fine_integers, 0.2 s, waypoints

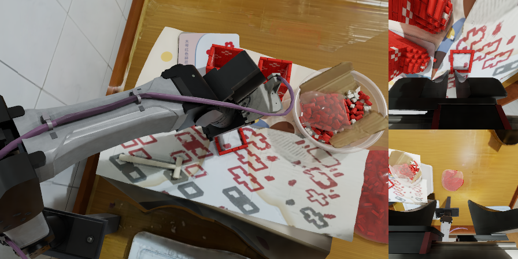R 272 -451 320, 47 -3 -88, -1 -100 2, 87. L 294 77 36, 16 -29 -94, -89 -46 -1, 17. Camera 132 49 639, 23 14 -96, 19 -98 -9
27244,-45114,32017,30212,-114,7629,8700,29442,7743,3553,25091,-15378,4304,1678

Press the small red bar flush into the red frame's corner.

27246,-45112,32035,30209,-119,7641,8700,29440,7745,3573,25102,-15363,4306,0
